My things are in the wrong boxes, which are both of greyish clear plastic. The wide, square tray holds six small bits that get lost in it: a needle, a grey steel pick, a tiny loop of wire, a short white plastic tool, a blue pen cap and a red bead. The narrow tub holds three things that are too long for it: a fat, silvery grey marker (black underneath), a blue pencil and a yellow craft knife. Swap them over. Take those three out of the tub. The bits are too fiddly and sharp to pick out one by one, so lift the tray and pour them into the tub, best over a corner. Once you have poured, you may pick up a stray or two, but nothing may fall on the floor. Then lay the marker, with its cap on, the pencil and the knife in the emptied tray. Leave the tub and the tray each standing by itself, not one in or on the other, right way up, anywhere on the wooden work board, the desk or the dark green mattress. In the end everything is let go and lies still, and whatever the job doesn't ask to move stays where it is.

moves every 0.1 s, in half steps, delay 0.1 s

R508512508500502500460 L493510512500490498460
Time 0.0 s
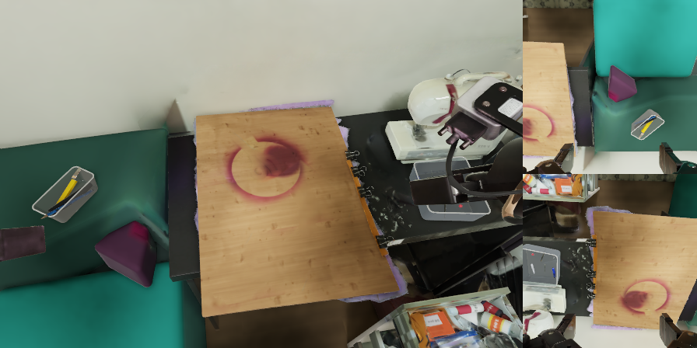C554 R558586312493586550402502481087 L425586290491587548402499483087

R518526514502502500460 L487518524501480494460
R538556532501504498460 L471542550501456487460
R556582549503506497490 L456562574502434481490
R579614566505508497460 L439584600500410475460
R594638579505512497474 L429602619501394471470
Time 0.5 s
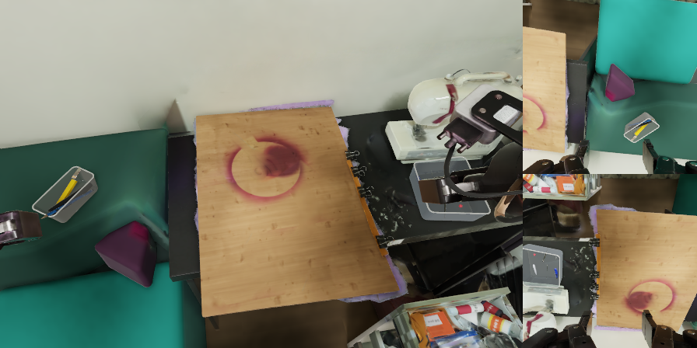C554 R561591316494586551402503483051 L423590295488588546405504468053

R607656588505512495482 L420612632501382467481
R612666593507514494482 L417620636502376465481
R617672596507514494500 L414620641502372465491
R617674596507514494500 L414622643502370465500
R617674596507514494500 L412622644502370465500
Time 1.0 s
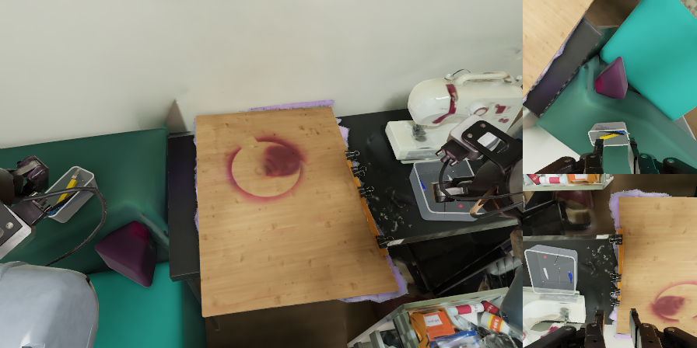C554 R577614329499585553401506489030 L411607315478591536442517420028

R617674596507514494500 L412624644502370465500
R611664589505514495500 L413624645502370465500
R604654585505512497500 L415624645502370465500
R588632572505510497500 L415624645502368465500
R576614562503510497500 L415624645502368465500
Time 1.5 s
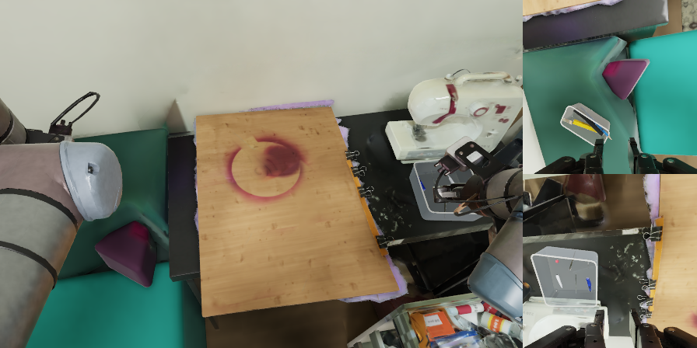C554 R594639343505583556400509496030 L399625336476595520508523403028

R558588546503508497500 L415630645502368465500
R543566535501506498500 L415634645502370465500
R528542522 L421650629503384467500
R517526512 L428664615501400471500
R510512506 L444664585501426479500
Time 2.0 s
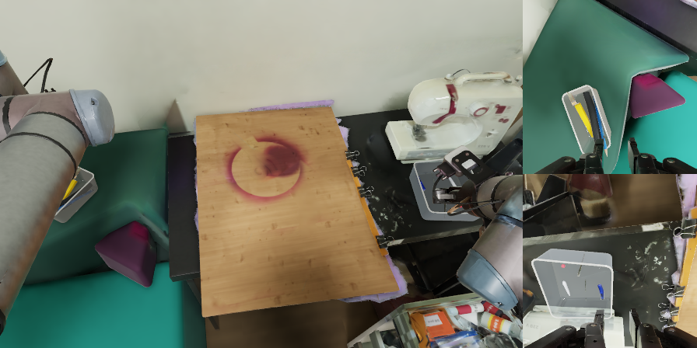C554 R602652350508582557401510500030 L386644358485599508570516431028

R507504504 L457656561501450485500
R505502503 L472628537500470492500
L481600523501484496500
L489566513500492498500
L493540506
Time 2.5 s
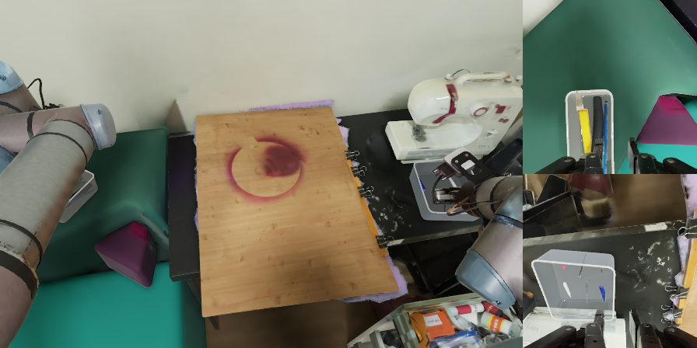C554 R603653351509582557401510500030 L380665367490599505587511451028

L496524501
L498514500
L500508500
L500506500
L500504500
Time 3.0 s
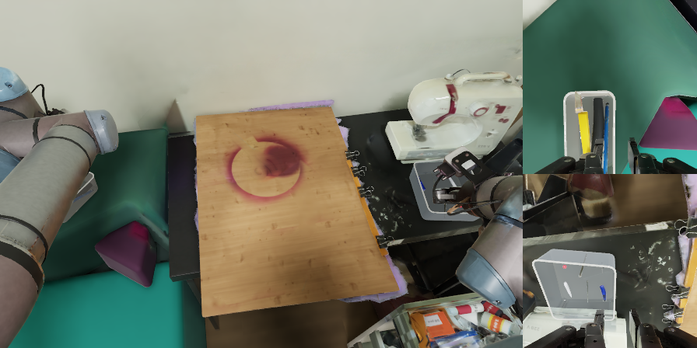C554 R604653351509582557401511500030 L380668367491599505587511452028

hold
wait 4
L498516500
L496532501
L493560504
L491582504
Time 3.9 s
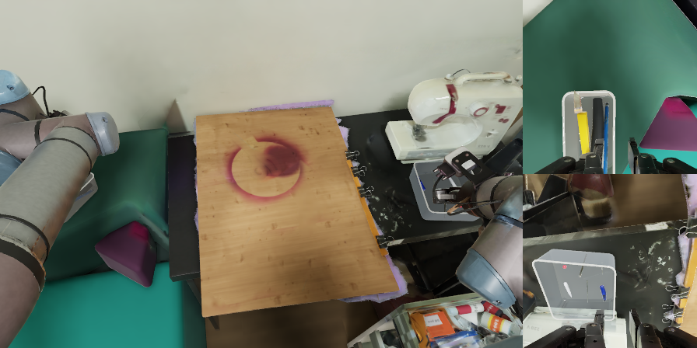C554 R603653351509582557401511500030 L379670367491599505587510453028

L491586504
L493582504
L495568503
L495556503
L497538503
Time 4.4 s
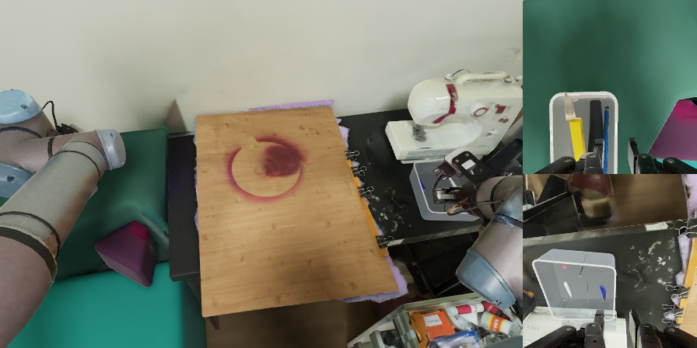C554 R603653351509582557401511500030 L378682368491599505587510453028

L498524500
L498514500
L500506500
hold
hold
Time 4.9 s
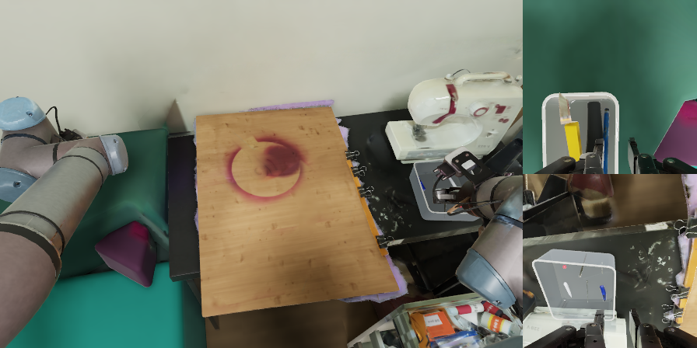C554 R603653351509582557401511500030 L378686368491599505587510453028

hold
hold
L500500500500500500472
L500500500500500500472
L500500500500500500472
hold
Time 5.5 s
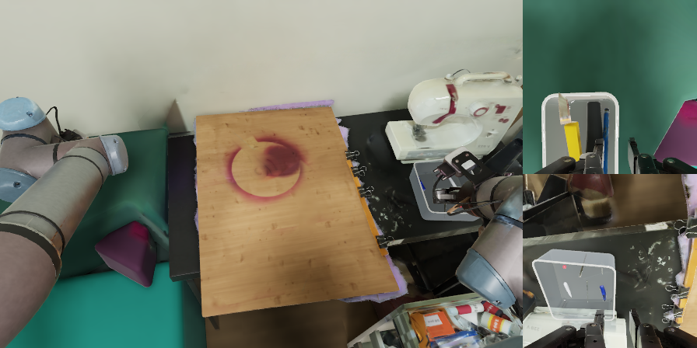C554 R603653351509582557401511500030 L378686368491599505587510452022

L500482500500500500485
L500464500
L500422500
L499380502
L520344499502504500497
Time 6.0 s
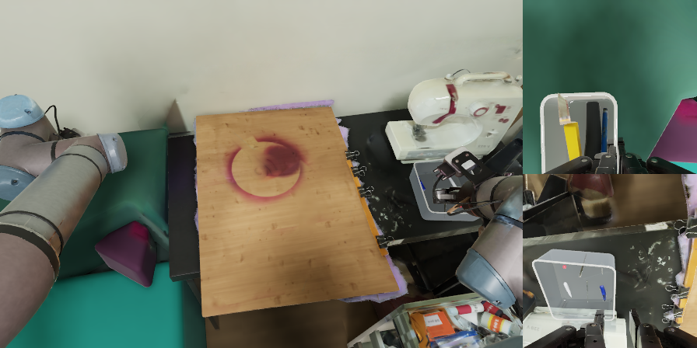C554 R603653351509582557401511500030 L378683368491599504587510452003

L544324494502510500497
L598354481502522500497
L647394472502534500497
L686436461502542500497
L709468456500548500497
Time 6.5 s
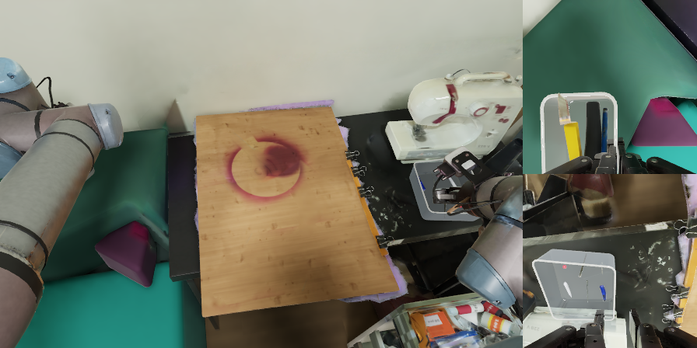C554 R603653351509582557401511500030 L388662366491599505583510446003

L721484453500550500497
L727492452500552500497
L731496451502552500497
L730498449502552500497
L732498448502552500497
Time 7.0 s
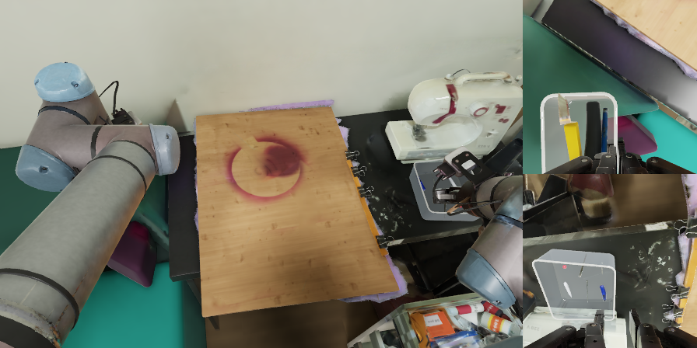C554 R603653351509582557401511500030 L420660359493600507567510426003

L732500448502552500497
L732500448500554500497
L733500450500554500497
L733500450500554500497
L733500450502552500497
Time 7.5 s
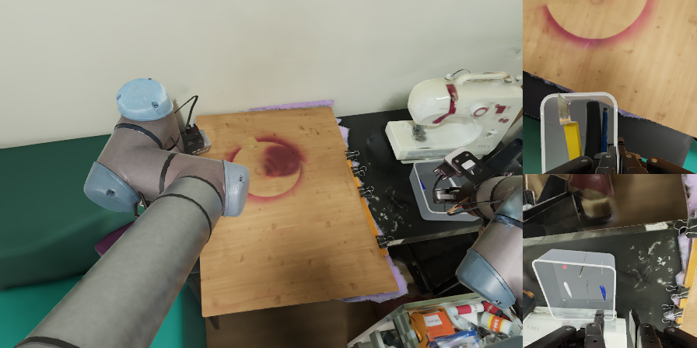C554 R603653351509582557401511500030 L455660352495600509544510411003

L732500448502552500497
L732500448502552500497
L732500448502552500497
L732498448500554500497
L730500449500552500497
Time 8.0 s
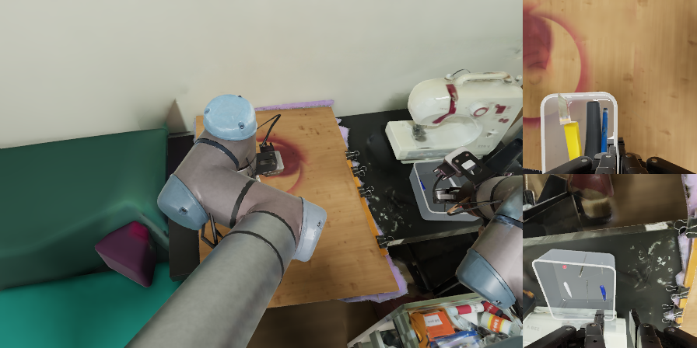C554 R603653351509582557401511500030 L490661345498599510519510402003

L729502451500552500497
L692534460500544500497
L656564466500536500497
L604584478502524500497
L565594487502514500497
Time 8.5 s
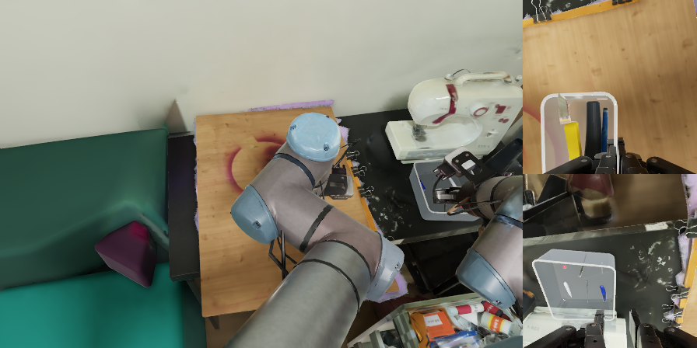C554 R603653351509582557401511500030 L521664338500599510494510401003

L533584492500508500497
L516570496
L506546499
L504528499
L502514500
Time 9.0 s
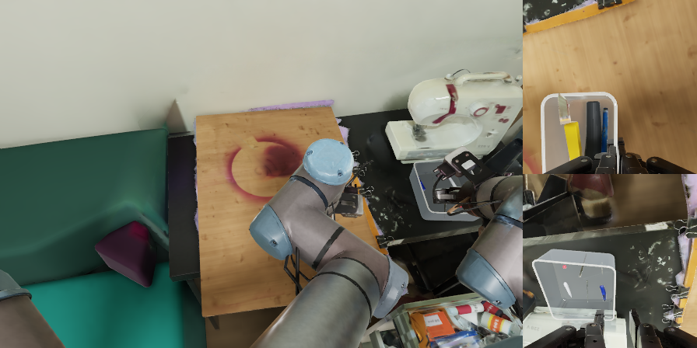C554 R603653351509582557401511500030 L526676337501599510489510401003

L502508500
hold
hold
hold
hold
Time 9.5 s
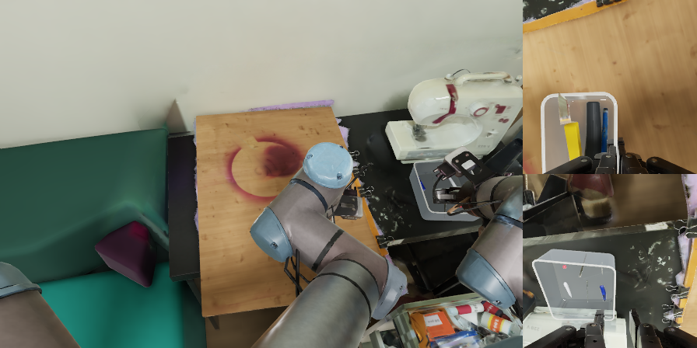C554 R603653351509582557401511500030 L527678337501599510489510401003

hold
L500498498500500500518
L500496498500500500518
L500496498500500500518
L500496500500500500518
L500476502502500500507
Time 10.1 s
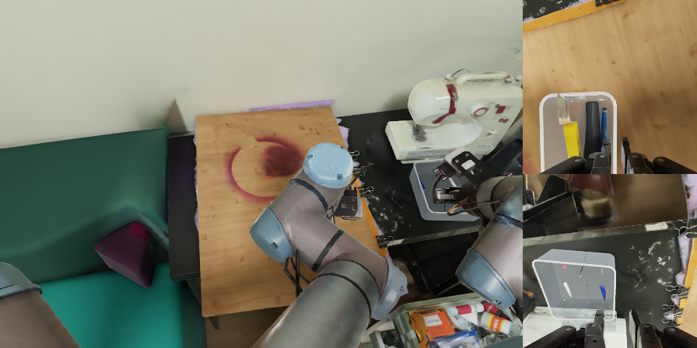C554 R603653351509582557401511500030 L527678337501600510489510401017

L500458502
L502418508501498498500
L503382514503498493500
L508394541505492478500
L512416569510486463500
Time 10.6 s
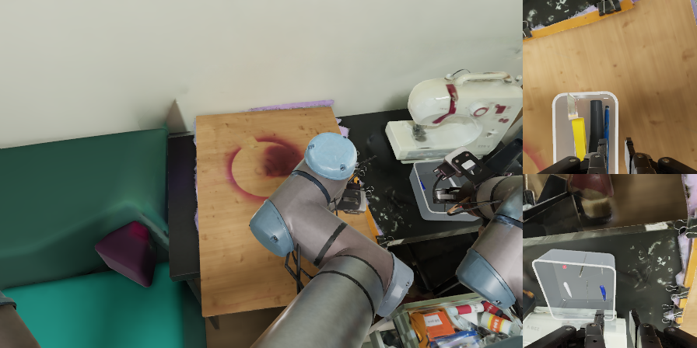C554 R603653351509582557401511500030 L527670337502599510490511401021

L512460569510488463500
L512494561509488467500
L508510541505492478500
L504514526503496487500
L501514514501498494500
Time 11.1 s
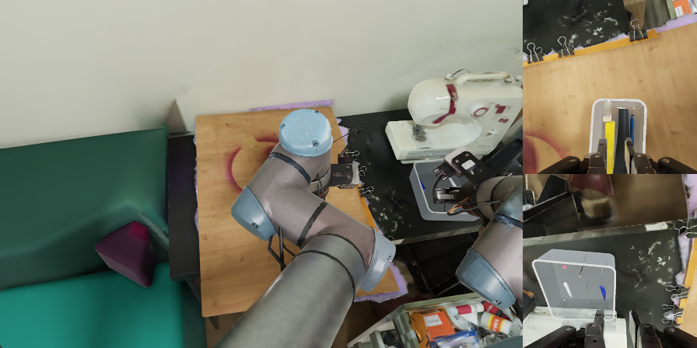C554 R603653351509582557401511500030 L529663345517597515497516401021

L500510508
L499506504
L499506502
L499504502
hold
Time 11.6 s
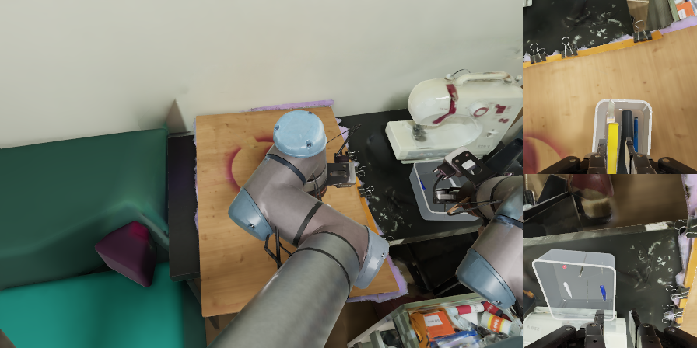C554 R603653351509582557401511500030 L529664347519597515498516401021

hold
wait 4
L505518503
L508538506500504500500
L513562511
L516580515500506500500
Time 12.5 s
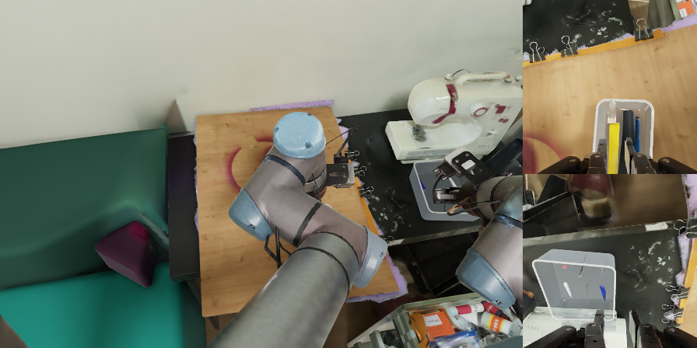C554 R603653351509582557401511500029 L529666347519597515498516401021

L515578513
L512570509
L512558507
L509550504
L507534503
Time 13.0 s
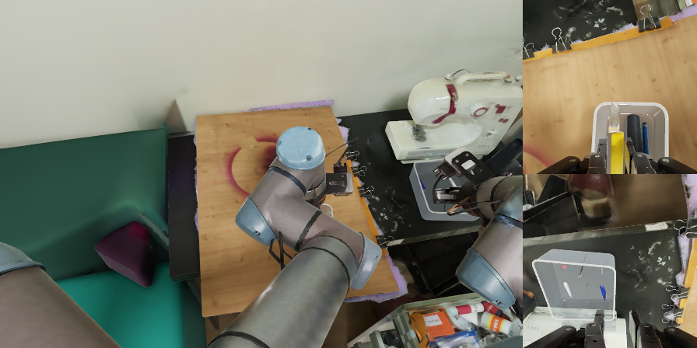C554 R603653351509582557401511500029 L531676349519597515496516401021

L504524501
L504514499
L501508498
L501506498
L501504498
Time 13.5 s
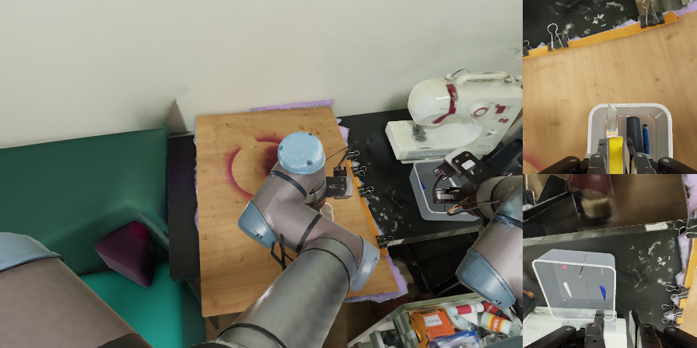C554 R603653351509582557401511500029 L531679350519597515496516401021

hold
hold
hold
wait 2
L500498500500500500479
L498498500500500500479
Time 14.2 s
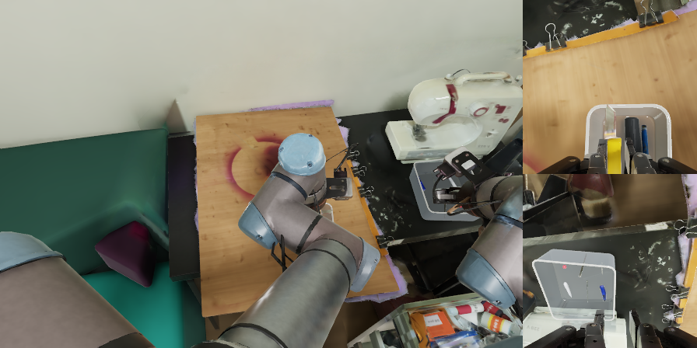C554 R603653351509582557401511500029 L532680349519597515495516401021

L498498500500500500479
hold
L504480501500500500486
L508462500500500500486
L513418501502500500486
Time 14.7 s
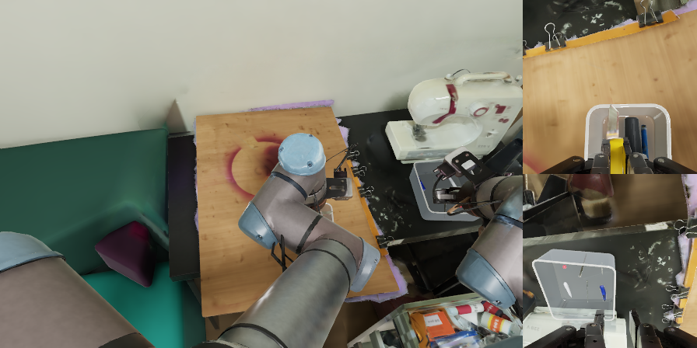C554 R603653351509582557401511500029 L532680349519597514495516401014

L519378502
L482360484498500509490
L447352465495498515490
L389394439490498527490
L346436421486496536490
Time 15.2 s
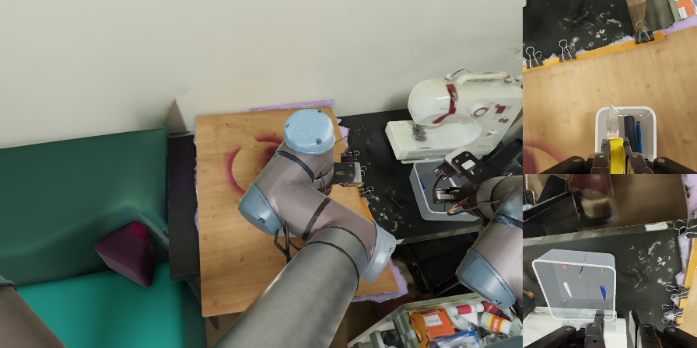C554 R603653351509582557401511500029 L530664347516598514495514401014

L310476406483496543490
L289506397482496547490
L296538399482496547490
L308566405484496545490
L356602429487498534490
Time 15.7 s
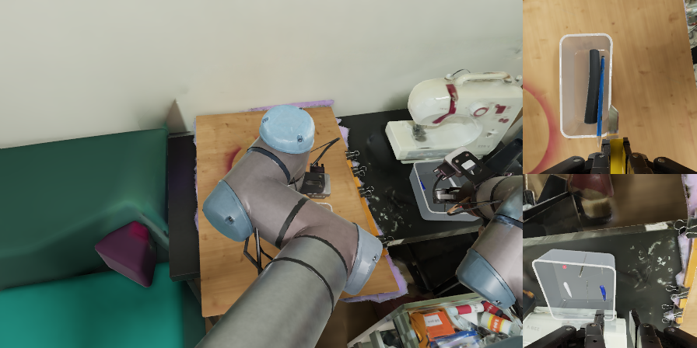C554 R603653351509582557401511500029 L504660334495600505495505400014

L400630451491498523490
L442634470495500513490
L468632485497500507490
L484606493
L491584498
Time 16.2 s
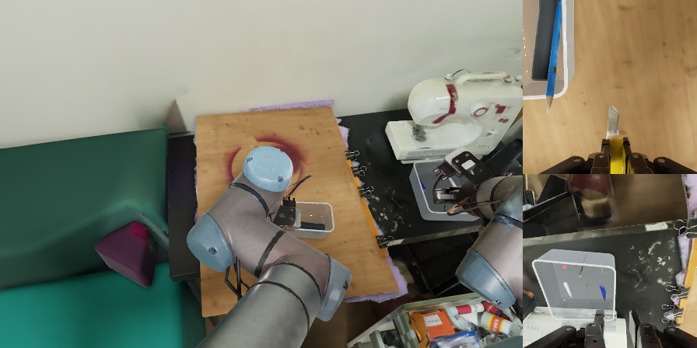C554 R603653351509582557401511500029 L489678327483599501496500400014

L496556499
L498534500
L498518500
L498510500
L498504500
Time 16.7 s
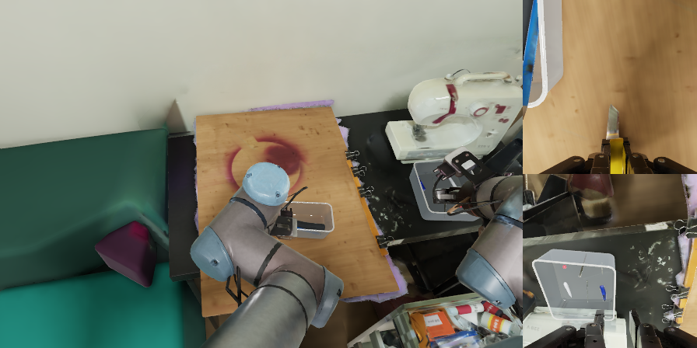C554 R603653351509582557401511500029 L488686326483598501496500400014

hold
hold
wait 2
L500500500500500500514
L500500500500500500508
L500500500500500500508
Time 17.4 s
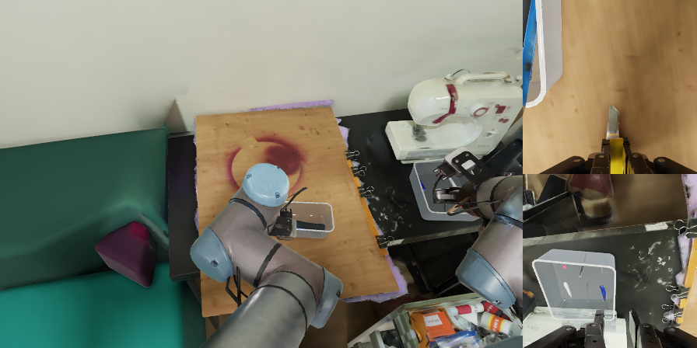C554 R603653351509582557401511500029 L488686327483598501495500400014

L500500500500500500508
L500480500
L500462500
L500416500
L503374503
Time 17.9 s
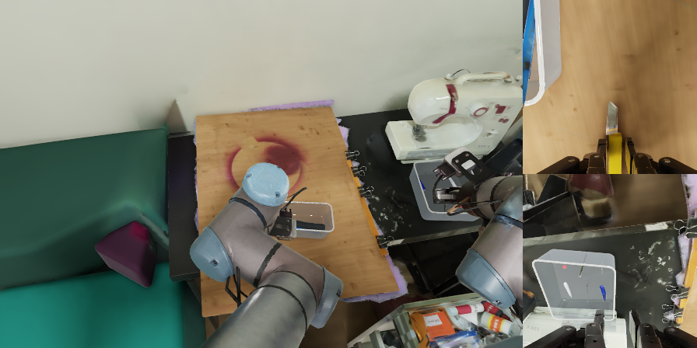C554 R603653351509582557401511500029 L488685326482598500495499400022

L530350524496498501500
L557336544490498502500
L597370572482496504500
L630406591475494506500
L635448596473494506500
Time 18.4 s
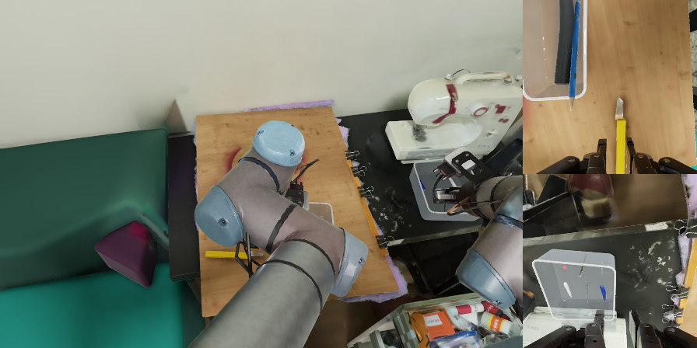C554 R603653351509582557401511500029 L494665331481598497496496400022

L632476593473494506500
L601504571481494505500
L573524551486496503500
L544524529492498502500
L526520516
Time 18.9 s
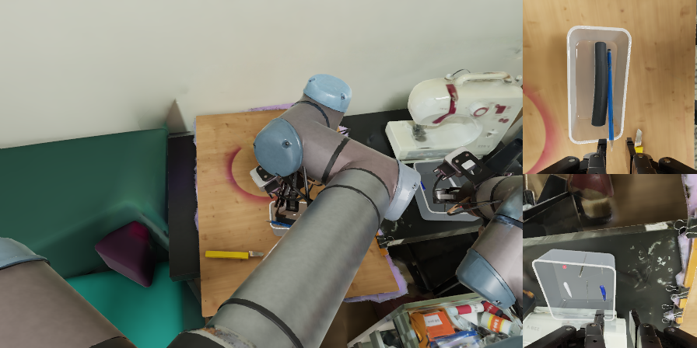C554 R603653351509582557401511500029 L510662343479596485499484401022

L514510507
L509504504
L504502501
L504500501
hold
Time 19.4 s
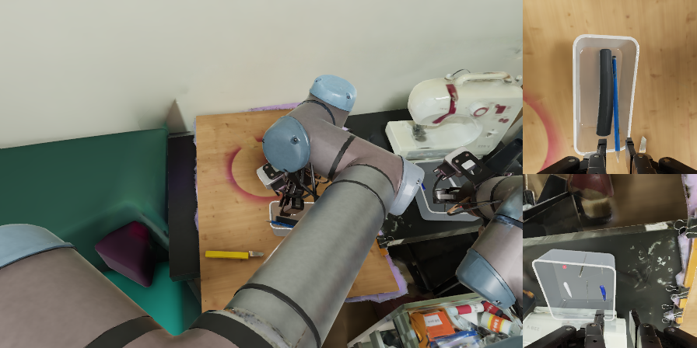C554 R603653351509582557401511500029 L513664345479596483500483402022

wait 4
L497516497500496500494
L494532493500494500494
L492550492500494500494
L489562488500494500490
L487560489
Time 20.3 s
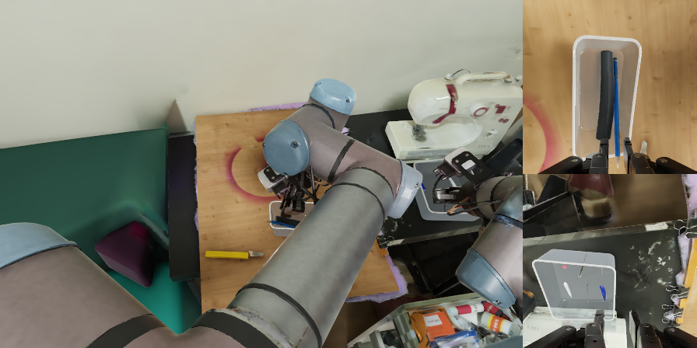C554 R603653351509582557401511500029 L513667344479596483501483401017

L488554491
L488546491
L490540492
L490528494
L493520496
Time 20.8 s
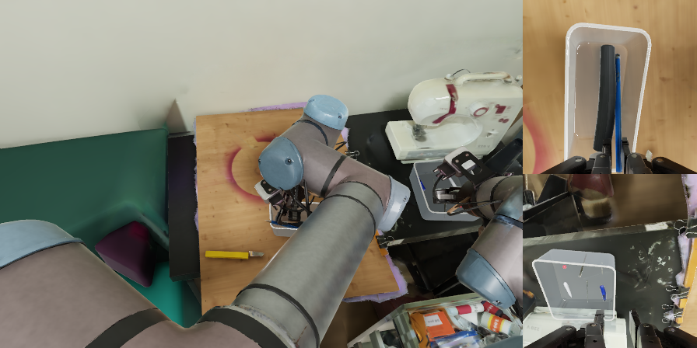C554 R603653351509582557401511500029 L512674343479596483503483401012

L495512497
L496508499
L498504499
L498504499
L498502499
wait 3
L498500500500500500488
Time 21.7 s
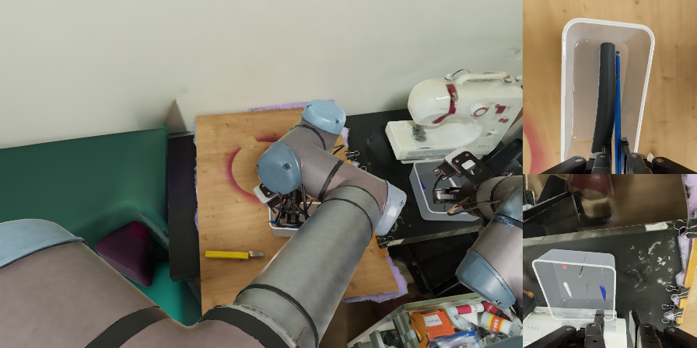C554 R603653351509582557401511500029 L511676343479596483503483402012

L500500500500500500488
L500500500500500500488
hold
L500498500500500500494
L500498500500500500494
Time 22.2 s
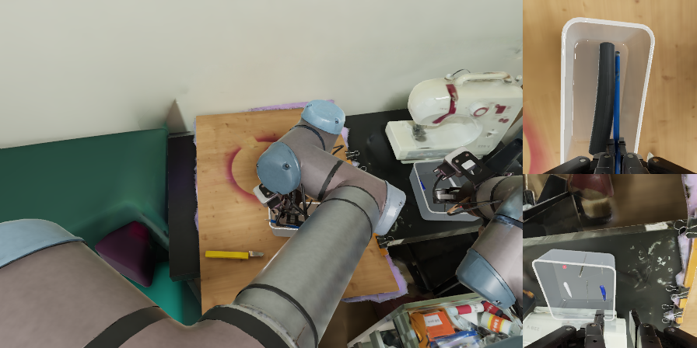C554 R603653351509582557401511500029 L511676343479596483503483402006

L498480500500500500494
L494462501
L492418502
L491376504
L474358504498520492494
L458352506494540485494
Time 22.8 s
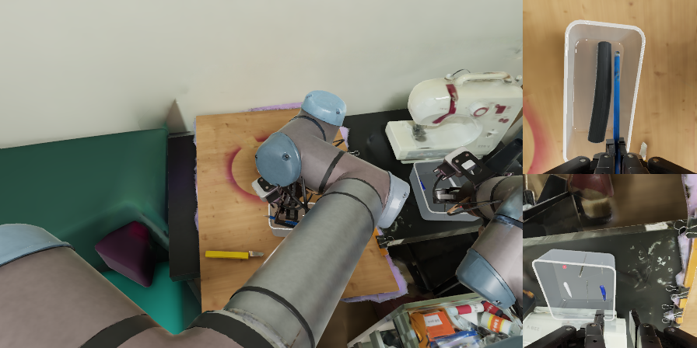C554 R603653351509582557401511500029 L510669342479596482503482402006

L440392506490568474494
L426436507488590466494
L417474507484604458494
L411502506484614457494
L409516505483618455494
